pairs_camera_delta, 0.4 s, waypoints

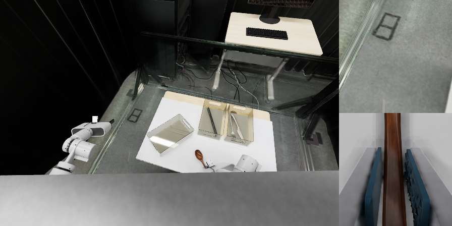R 209 315 832, -12 22 97, 93 -31 18, 14. L -396 50 891, 1 -24 97, 100 -4 -2, 94. Base. Camera 887, -3 -56 -83

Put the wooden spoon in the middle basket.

R: position x=-2 y=-7 z=-15 rotation rx=-0.5 ry=+0.4 rz=-0.7 grip=-14 | L: position x=+0 y=-1 z=-1 rotation rx=+0.1 ry=+0.0 rz=-0.1 | base forward=+0 left=+0 turn_left=+0.0
